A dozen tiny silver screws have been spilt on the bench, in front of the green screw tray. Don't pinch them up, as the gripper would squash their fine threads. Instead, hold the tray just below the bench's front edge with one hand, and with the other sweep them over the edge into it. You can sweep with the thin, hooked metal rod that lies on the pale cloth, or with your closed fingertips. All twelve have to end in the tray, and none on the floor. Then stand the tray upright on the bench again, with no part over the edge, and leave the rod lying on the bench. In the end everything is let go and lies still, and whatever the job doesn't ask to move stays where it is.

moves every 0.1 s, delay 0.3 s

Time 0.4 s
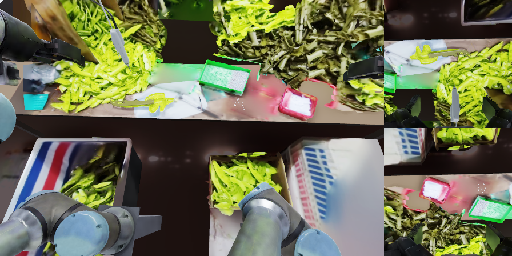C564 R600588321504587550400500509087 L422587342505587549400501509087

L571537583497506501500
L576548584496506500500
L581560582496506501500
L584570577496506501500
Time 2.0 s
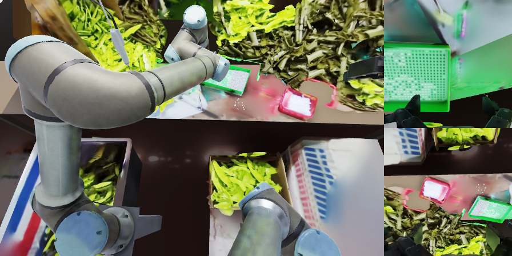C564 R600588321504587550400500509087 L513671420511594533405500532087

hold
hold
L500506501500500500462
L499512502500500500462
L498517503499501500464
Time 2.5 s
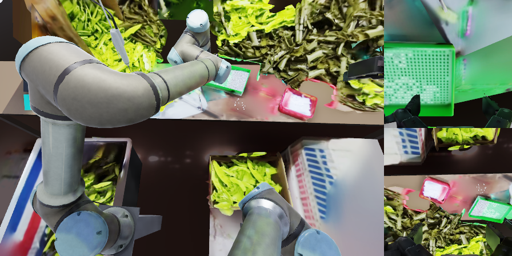C564 R600588321504587550400500509087 L515673420511594533406500533087

L497518503499501500480
L497518503500501500495
L498516503
L498517502500501500482
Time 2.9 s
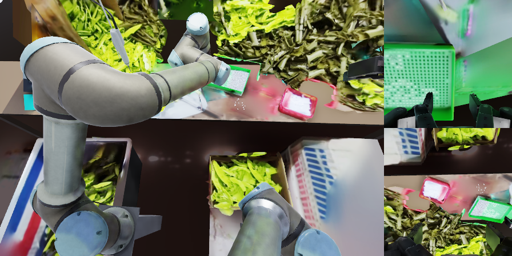C564 R600588321504587550400500509087 L514677421511594532406500533052

L499516501499501500482
L499516500499500500483
L499514500
L499513500
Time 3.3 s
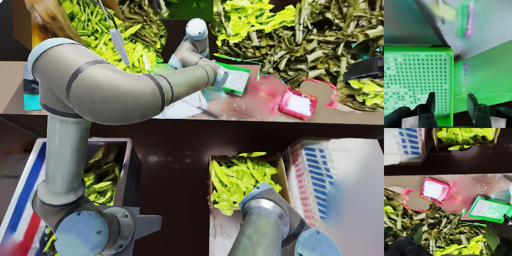C564 R600588321504587550400500509087 L514682422512594532406500534041

L499511500
L499507500500500500468
L499504500500500500468
L499502500500500500470
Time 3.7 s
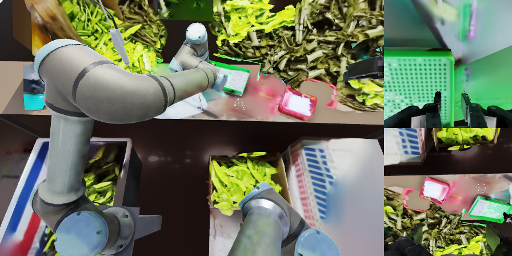C564 R600588321504587550400500509087 L514687422512594532406500534032

L499502500500500500486
L499502500500500500495
L499502500500500500495
L499502499500500500495
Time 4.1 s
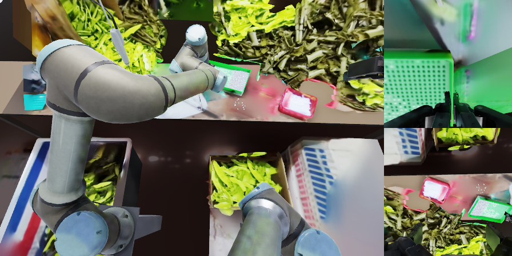C564 R600588321504587550400500509087 L514688422512594532406500534005

hold
hold
hold
hold
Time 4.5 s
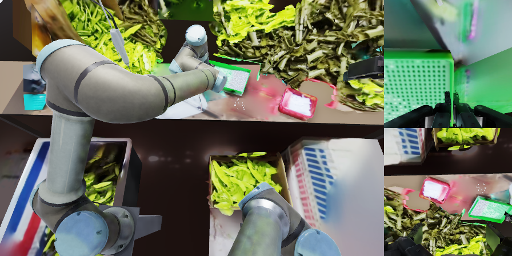C564 R600588321504587550400500509087 L514688422512594533406500534005

L499496499
L499490499
L499484499
L501479501
L501478502
L501481502
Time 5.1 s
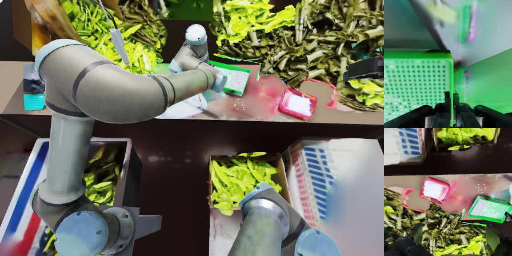C564 R600588321504587550400500509087 L513687421512594532406500534005

L501487502
L501493501
L501495502
L501496501
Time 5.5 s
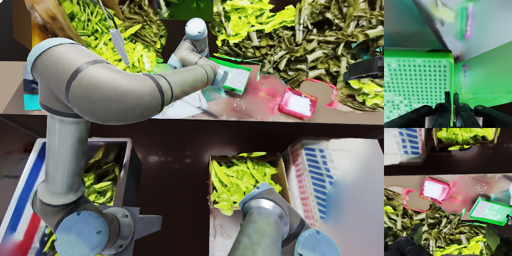C564 R600588321504587550400500509087 L513681421511594532406500534005

L501496501
L501496501
L500496501
L500497501
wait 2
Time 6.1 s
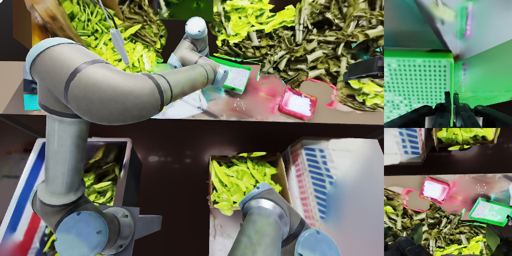C564 R600588321504587550400500509087 L514681422512594532406500534005

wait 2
L503500495
L512499481499499500495
L523498459498497500495
L533497436498494500495
L536497418498493500495
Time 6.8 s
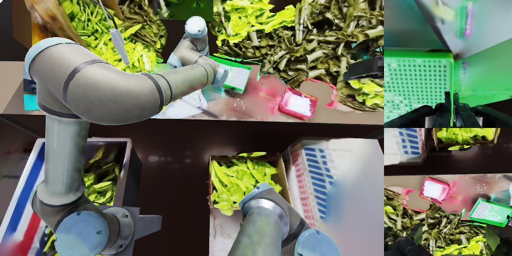C564 R600588321504587550400500509087 L514680421512594532406500534005

L536497404499492499495
L529498396499491499495
L520500391499490499495
L509502392500490499495
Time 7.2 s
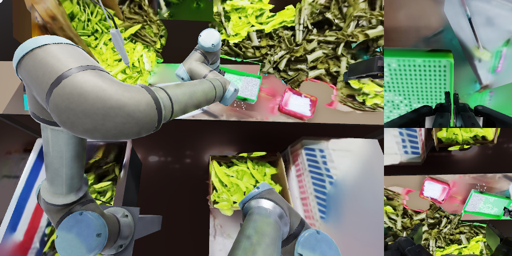C564 R600588321504587550400500509087 L525679398510595531404501527005

L500503397501491499495
L491504407501492498495
L486505421501492498495
L483506436501493498495
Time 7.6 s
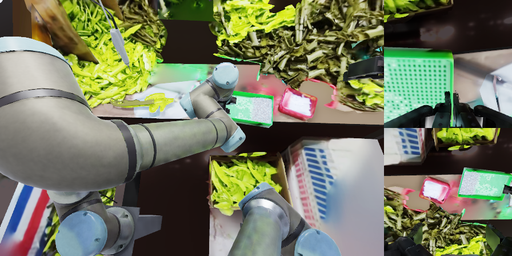C564 R600588321504587550400500509087 L531679359507595531401502516005

L485505453502495499495
L489504471
L495502487
L499501497
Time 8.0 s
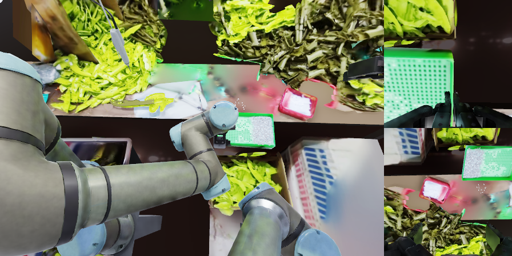C564 R600588321504587550400500509087 L526680332506594533400505506005

hold
hold
hold
L501509501
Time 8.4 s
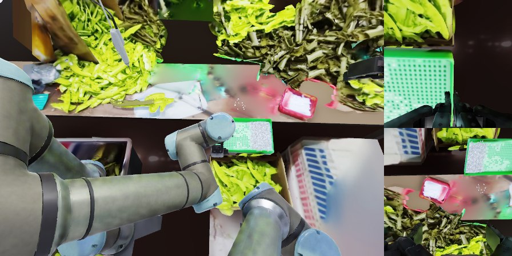C564 R600588321504587550400500509087 L524681327506594534400505505005

L503532502
L504559503
L500577502
L496574501
L493554500
L495527500
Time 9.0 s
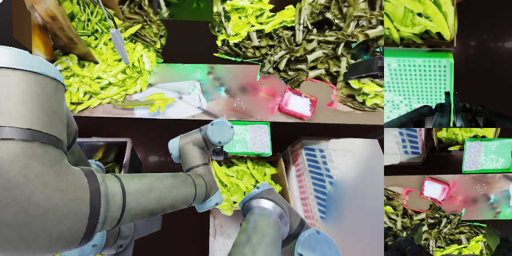C564 R600588321504587550400500509087 L526694327507594534400505505005

L497507500
L499501500
L499501500
hold
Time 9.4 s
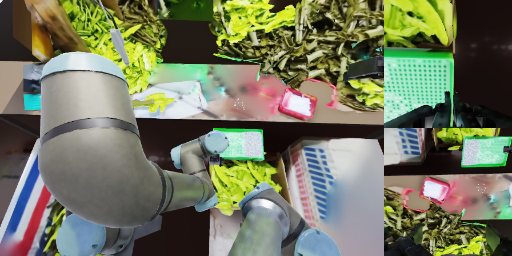C564 R600588321504587550400500509087 L524710328507594534400505505005

hold
L500501511
L502501532
L502501541
L501501527
L499501508
hold
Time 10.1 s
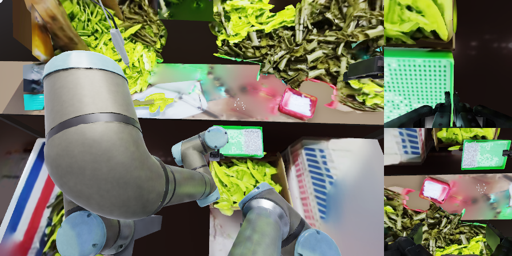C564 R600588321504587550400500509087 L525710334506594534400505505005

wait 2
R500501503
R499504510498499502500
R498509522496498503500
R495515535494496505500
R489523548492495505500
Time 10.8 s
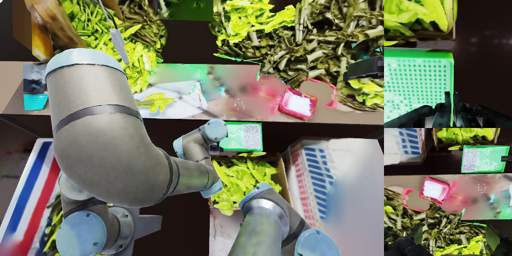C564 R600588321504587550400500508087 L525710339506594534400505505005

R481532559490495506500
R470543568489494505500
R457554574488494504500
R441566577487493502500
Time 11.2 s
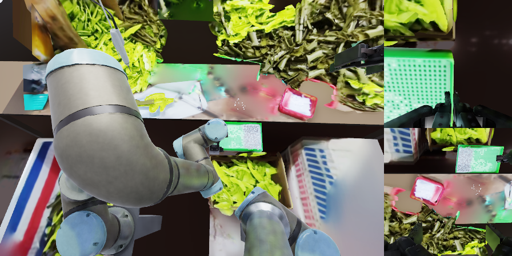C564 R598594334497591542400495504087 L525711339506594534400505505005

R425576576486493501500
R411586569486493499500
R400593558486493497500
R394598544488493495500
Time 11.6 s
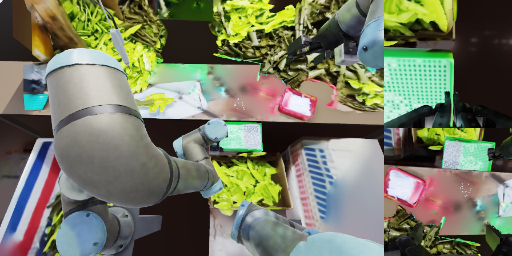C564 R582614361490596527401490497087 L525711339506594534400505505005

R392599530489493494500
R397595515491494494500
R406587504493495494500
R422574496495496495500
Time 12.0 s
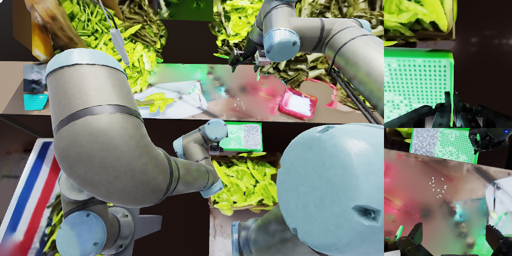C564 R546648381492599510401493490087 L525711339506594534400505505005

R441556494497496496500
R464535494498498497500
R484516497
R496504500
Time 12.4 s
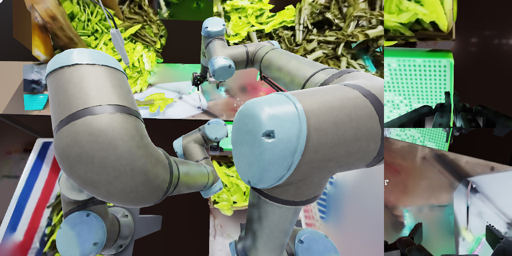C564 R514678383498600501401498484087 L525711339506594534400505505005

hold
hold
hold
hold
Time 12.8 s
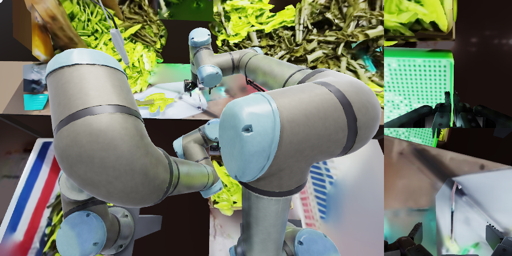C564 R508684382500600500402500482087 L525711339506594534400505505005

R500506498500500500463
R500511497500500500463
R500515495500500500464
R499513496500499500479
R499511497500499500480
R500511498500500500484
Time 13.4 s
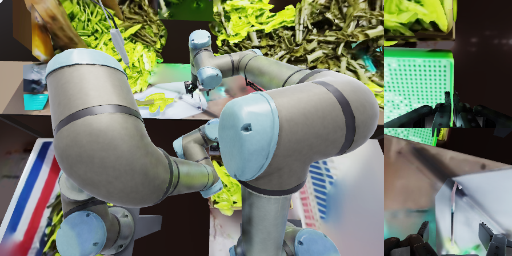C564 R508686381500600500402500482064 L525711339506594534400505505005

R500511499500500500485
R500508499
R500505499499500500495
R500504499499500500495
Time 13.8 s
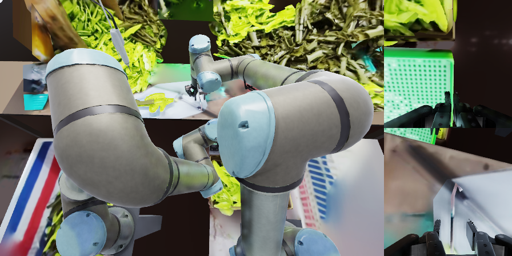C564 R508690381500600500402500482037 L525711339506594534400505505005

R500504499499500500491
hold
R500500500500500500490
R500500500501500500494
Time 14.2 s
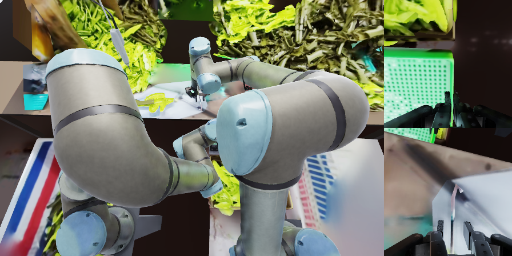C564 R508692380500600499402500482030 L525711339506594534400505505005

R500500500500500500495
hold
hold
hold
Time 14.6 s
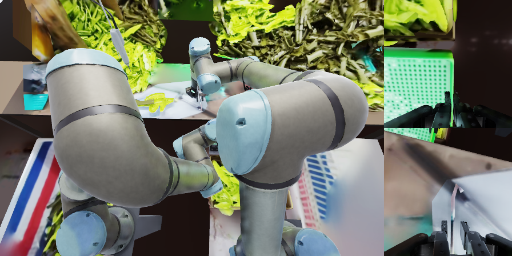C564 R507692381500600500402500482020 L525711339506594534400505505005

hold
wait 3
R500500500500500500480
R500500500500500500480
R500500500500500500480
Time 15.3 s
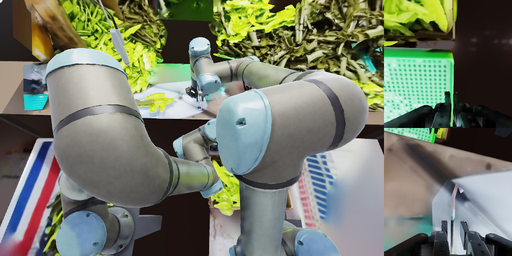C564 R508692380500600499402500482020 L525711339506594534400505505005

R500500500500500500495
hold
hold
hold
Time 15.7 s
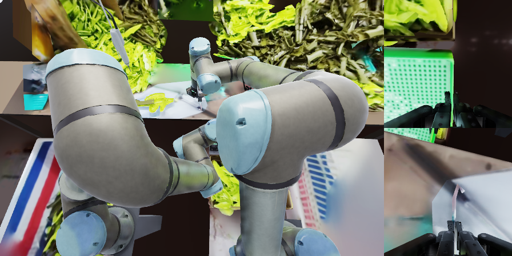C564 R508692380500600499402500482005 L525711339506594534400505505005

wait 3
R500494500
R500488500
R500483500
R500481501
R500486501
R500491501
R500497501
R500497501
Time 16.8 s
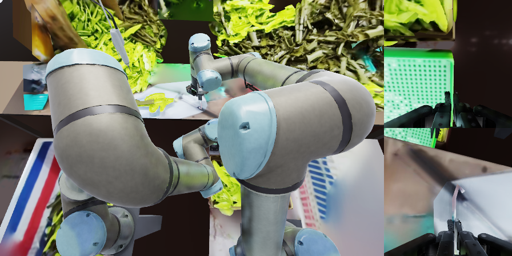C564 R508688380500600499402500482005 L525711339506594534400505505005

R500498501
R500498501
hold
hold
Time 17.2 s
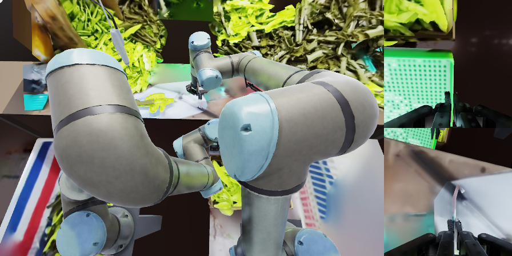C564 R508687380500600499402500482005 L525711339506594534400505505005

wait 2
R501500501500499500496
R503500502500497500496
R507500503500494500496
R511500504500491500496
R515500505500487500496
R518500506500485500496
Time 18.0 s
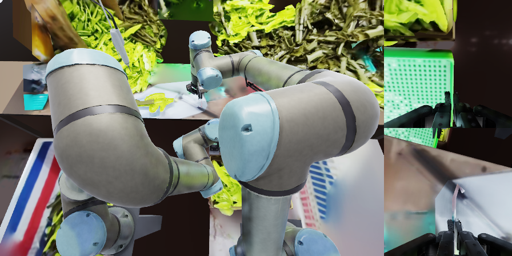C564 R508686381500600500402500480005 L525711339506594534400505505005

R521500506500482500496
R523500507500481500496
R526500507500478500496
R527500508500477500496
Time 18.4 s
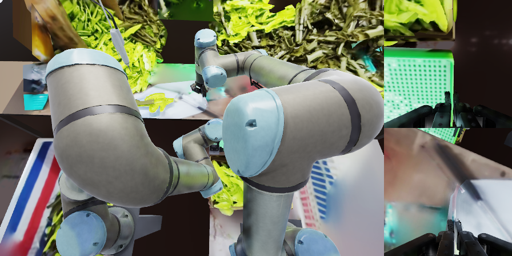C564 R513686383500600500406500465005 L525711339506594534400505505005

R529499507500476500496
R530499507500476500496
R531500507500475500496
R531500507500474500496
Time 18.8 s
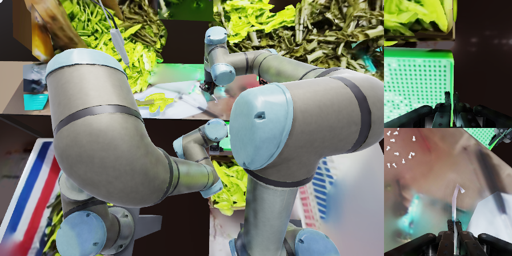C564 R523685386500600500420500441005 L525711339506594534400505505005

R530500506499475500496
R530499505499475500496
R529500504499476500496
R528500504500477500496
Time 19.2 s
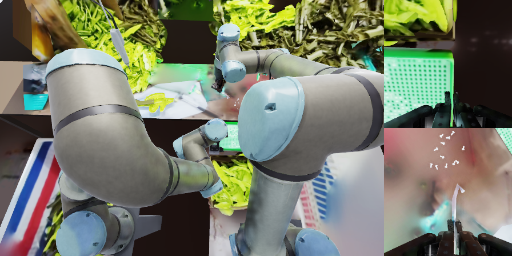C564 R534685388500600500442500419005 L525711339506594534400505505005

R526500503500479500496
R523500503500481500496
R521500502500483500496
R518500501500486500496
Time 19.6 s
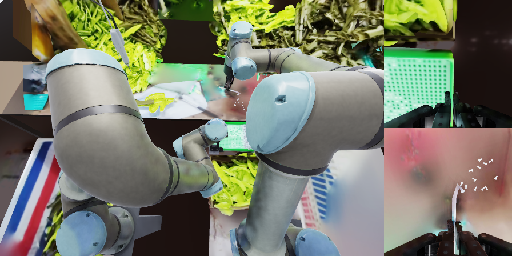C564 R544685390500600500468500405005 L525711339506594534400505505005

R515500500500488500496
R511500501500491500496
R506501500500494501496
R503501500
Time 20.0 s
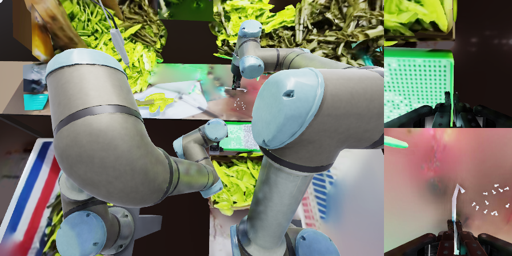C564 R551684391500600500488500401005 L525711339506594534400505505005

hold
hold
hold
hold
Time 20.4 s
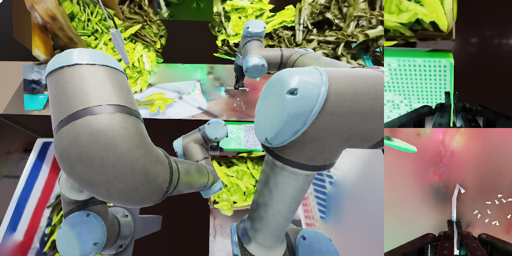C564 R554684391500600500495500400005 L525711339506594534400505505005

R503505498
R506510496
R509514495
R509515495
R509514496
R505513494
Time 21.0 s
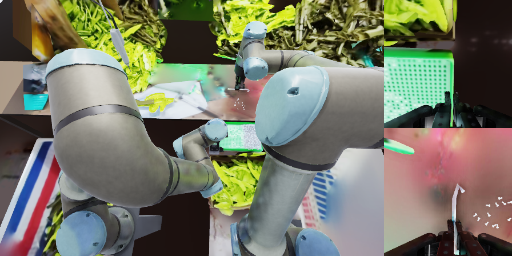C564 R555686390500600500495500400005 L525711339506594534400505505005

R502512493
R499509491
R499507491
R499504487
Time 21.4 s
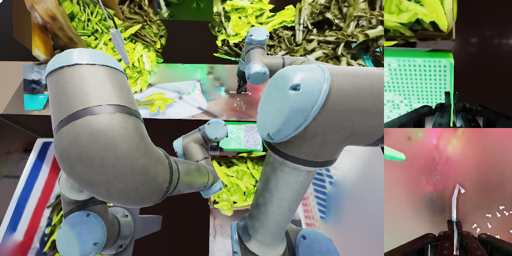C564 R557690389500600500495500400005 L525711339506594534400505505005

R499501485
R499500482
R499500483
R499500483
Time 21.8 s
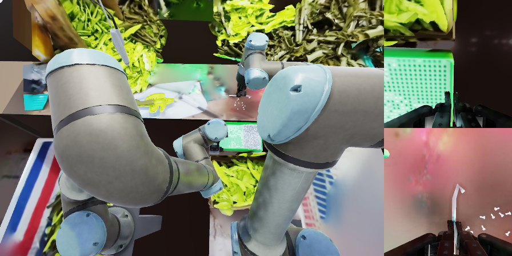C564 R557693385500600500495500400005 L525711339506594534400505505005

R499500484
R499500484
R499500484
R499500483
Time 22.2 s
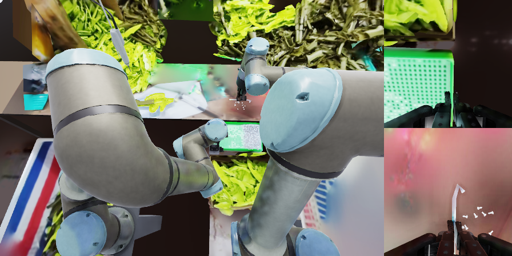C564 R557693379500600500495500400005 L525711339506594534400505505005

R499500483
R500500484
R500500484
R499500483
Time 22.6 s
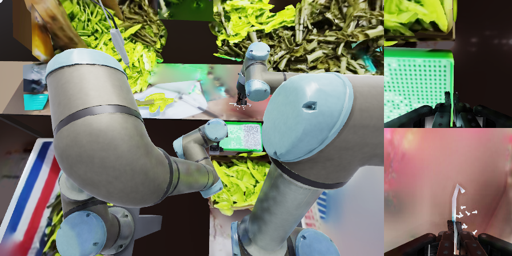C564 R556693373500600500495500400005 L525711339506594534400505505005

R499500483
R499500489
R499500490
R499500488
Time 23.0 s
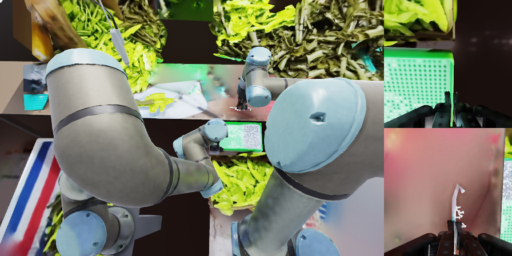C564 R556692367500600500495500400005 L525711339506594534400505505005

R499500483
R499500483
R499500484
R499500484
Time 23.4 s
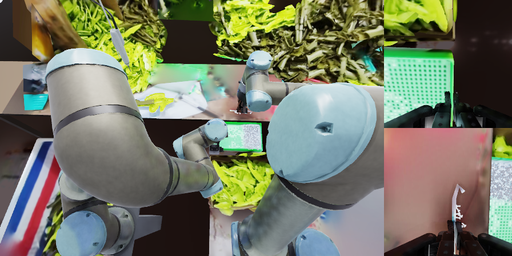C564 R555692362500600500495500400005 L525711339506594534400505505005

R499500484
R500500486
R500500489
R500500492
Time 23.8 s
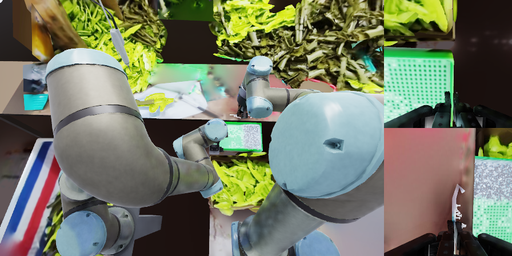C564 R555693356500600500495500400005 L525711339506594534400505505005

R499500492
R499500492
R499500491
R499500492
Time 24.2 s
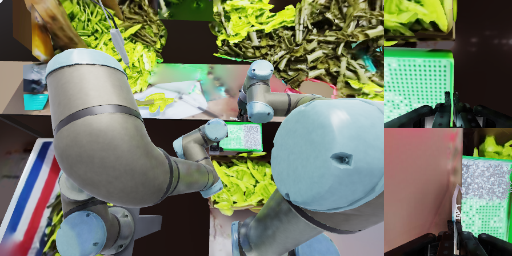C564 R555692352500600500495500400005 L525711339506594534400505505005

R499500492
R500500492
R500500491
R500496492
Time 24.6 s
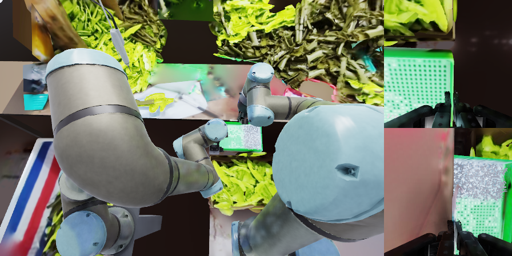C564 R555692349500600500495500400005 L525711339506594534400505505005

R499493494
R500489501
R500489506
R500487510
